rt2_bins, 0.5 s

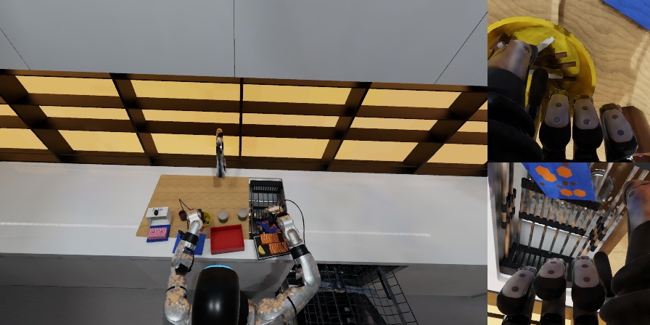R 391 -183 117, -4 17 -99, -98 -17 1, 53, tips -10 -63 143, -9 -130 145, 3 -82 91, 19 -84 92, 32 -91 84. L 417 150 32, -15 -43 -89, 78 50 -37, 15, tips -1 87 136, -1 118 138, 6 89 85, 19 95 84, 32 100 78. Camera -66 -42 963, 71 -1 -71, 1 -100 3

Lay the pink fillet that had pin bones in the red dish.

0 128 128 128 128 128 128 83 128 128 128 128 128 128 128 128 128 128 128 128 128 128 128 107 149 153 144 126 117 193 128 128 128 128 128 128 128 128 128 128 128 128 128 128 128
